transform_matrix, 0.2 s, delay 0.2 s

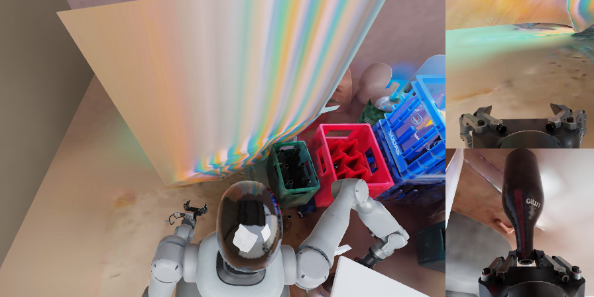R 24 -537 273, -56 47 -68, -64 -77 0, 26. L 410 229 105, 80 -9 -60, -12 -99 -2, 97. Camera -114 46 1592, 52 3 -85, 7 -100 0
right matrix: 0.523 -0.643 -0.559 0.024 -0.440 -0.766 0.469 -0.537 -0.730 0.001 -0.683 0.273; gripper: 0.026
left matrix: 0.592 -0.123 0.797 0.410 -0.089 -0.992 -0.086 0.229 0.801 -0.020 -0.598 0.105; gripper: 0.097

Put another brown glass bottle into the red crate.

right matrix: 0.616 -0.436 -0.657 0.082 -0.298 -0.900 0.318 -0.576 -0.729 0.000 -0.684 0.276; gripper: 0.000
